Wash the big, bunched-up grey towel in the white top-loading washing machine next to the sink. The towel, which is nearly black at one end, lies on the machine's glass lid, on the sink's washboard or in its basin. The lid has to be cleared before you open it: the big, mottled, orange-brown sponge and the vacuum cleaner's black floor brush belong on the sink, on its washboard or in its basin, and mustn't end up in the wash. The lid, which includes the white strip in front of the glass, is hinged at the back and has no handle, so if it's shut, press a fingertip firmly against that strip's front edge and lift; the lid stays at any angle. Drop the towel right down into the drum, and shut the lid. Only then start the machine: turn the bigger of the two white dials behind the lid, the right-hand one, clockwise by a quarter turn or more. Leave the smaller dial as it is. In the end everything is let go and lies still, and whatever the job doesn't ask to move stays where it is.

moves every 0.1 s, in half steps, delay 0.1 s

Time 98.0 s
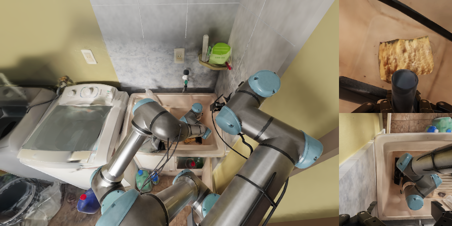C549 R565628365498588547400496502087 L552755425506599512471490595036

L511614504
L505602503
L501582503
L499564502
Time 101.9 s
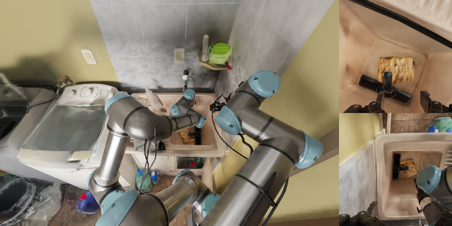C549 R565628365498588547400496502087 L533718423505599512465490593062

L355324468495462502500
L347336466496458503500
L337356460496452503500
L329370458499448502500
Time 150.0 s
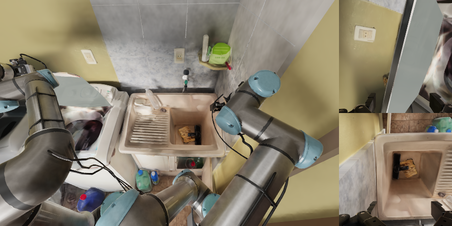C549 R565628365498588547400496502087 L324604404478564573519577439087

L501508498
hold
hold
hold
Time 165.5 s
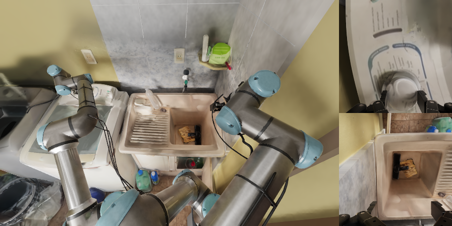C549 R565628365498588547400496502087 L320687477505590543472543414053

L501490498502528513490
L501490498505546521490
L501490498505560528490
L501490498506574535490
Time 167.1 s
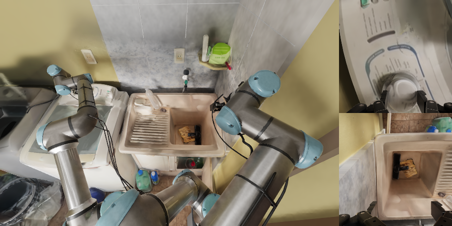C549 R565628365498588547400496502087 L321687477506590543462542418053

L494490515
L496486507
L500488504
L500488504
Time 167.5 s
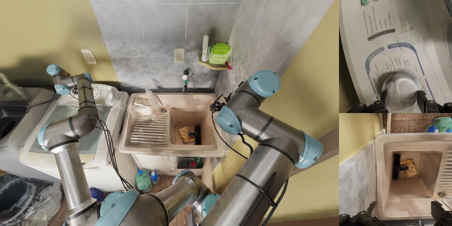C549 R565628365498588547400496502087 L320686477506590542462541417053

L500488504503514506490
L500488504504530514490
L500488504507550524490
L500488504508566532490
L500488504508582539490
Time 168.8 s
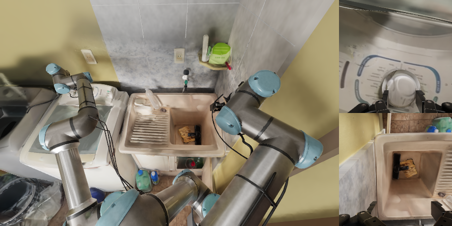C549 R565628365498588547400496502087 L320685478507590543401512492044

L500502500505580537460
L503504499503556527474
L500500500500500500500
L500500500500500500504
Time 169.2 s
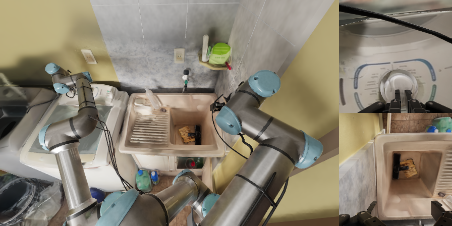C549 R565628365498588547400496502087 L320684478507590543401500517008

L501498498498490495509
L500496500500490496514
L498496499499494497514
L498496499501498498508
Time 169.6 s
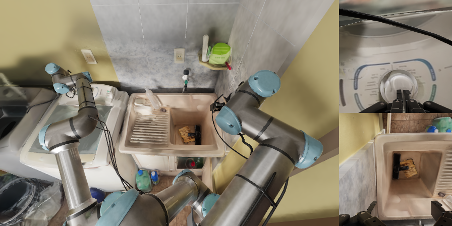C549 R565628365498588547400496502087 L320684478507590543401500515011

hold
hold
hold
hold
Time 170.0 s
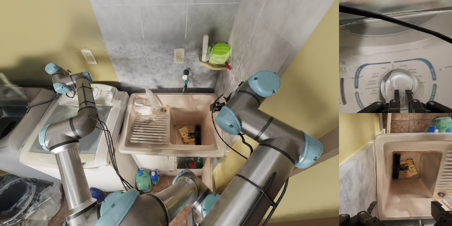C549 R565628365498588547400496502087 L320684478507590543401501515014

hold
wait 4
L500490496499500502540
L500480491499500502540
L498452478499500502540
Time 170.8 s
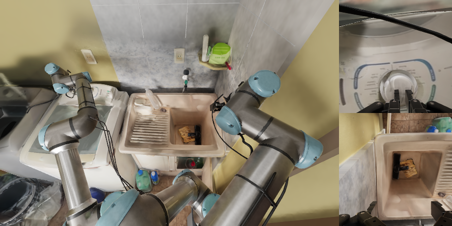C549 R565628365498588547400496502087 L320684478507590543401501515014

L498426467500500500540
L498404451500500500540
L499390440500500500540
L511388414500500500538
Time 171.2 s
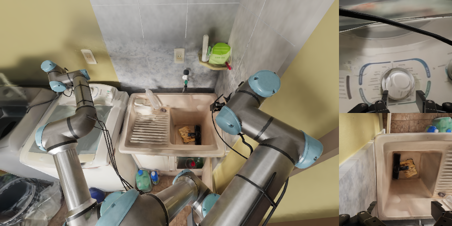C549 R565628365498588547400496502087 L319677474507590543401501515052

L522390393500500500533
L536396369500500500530
L548402351500500500520
L555406338500500500506
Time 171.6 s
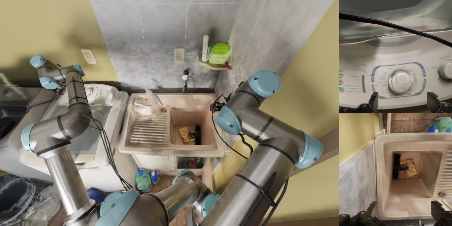C549 R565628365498588547400496502087 L321664463507590543401501515084

L561408331
L561414335
L558420340
L548436371
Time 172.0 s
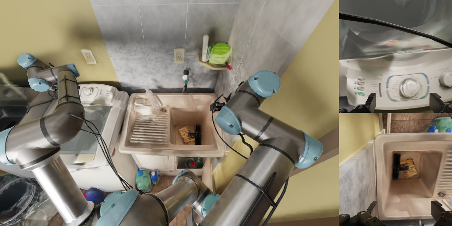C549 R565628365498588547400496502087 L328653443507590543401501515087

L538450398
L525466434
L515480460
L507488479
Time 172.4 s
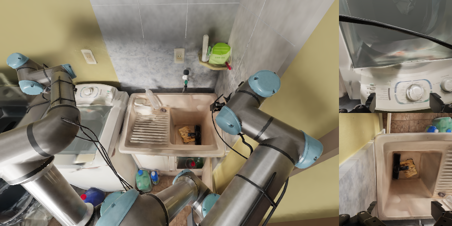C549 R565628365498588547400496502087 L333646430507590543401501515087

L503494490
L502496496
hold
hold
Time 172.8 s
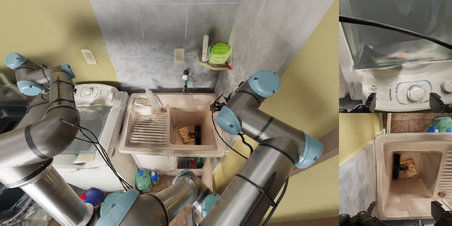C549 R565628365498588547400496502087 L334645428507590543401501515087

hold
hold
hold
hold
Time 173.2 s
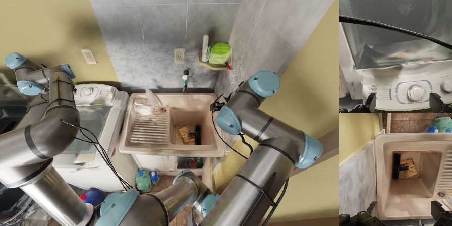C549 R565628365498588547400496502087 L334645428507590543401501515087

hold
hold
hold
hold
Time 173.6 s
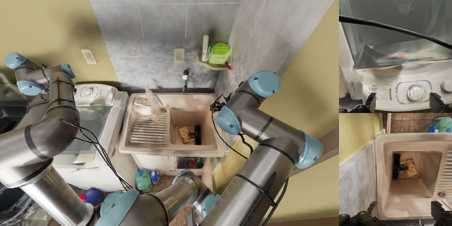C549 R565628365498588547400496502087 L334645428507590543401501515087

hold
hold
hold
hold
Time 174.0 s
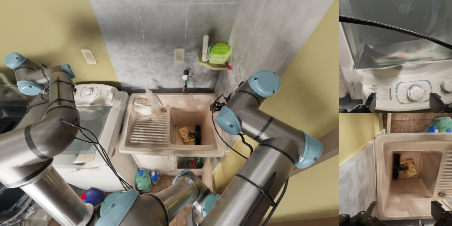C549 R565628365498588547400496502087 L334645428507590543401501515087

done
